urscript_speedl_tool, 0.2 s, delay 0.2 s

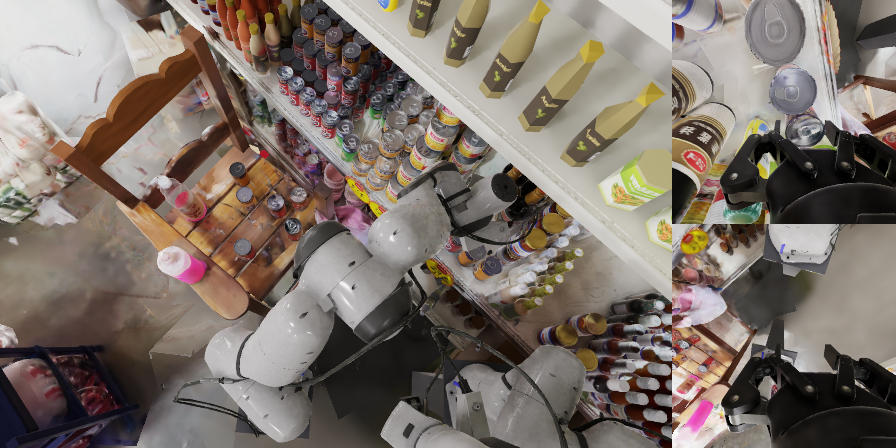R 143 878 -153, -9 100 -1, 13 0 -99, 72. L 337 1147 368, -11 99 8, -92 -7 -38, 72. Camera 1335, 0 95 30, 100 0 0

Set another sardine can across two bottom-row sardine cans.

speedl(in_tool([0.000, 0.000, 0.000, 0.00, 0.00, 0.00]), a=5) # right
rq_move(50) # right
speedl(in_tool([-0.018, 0.129, -0.032, -0.02, -0.05, -0.18]), a=5) # left
rq_move(49) # left
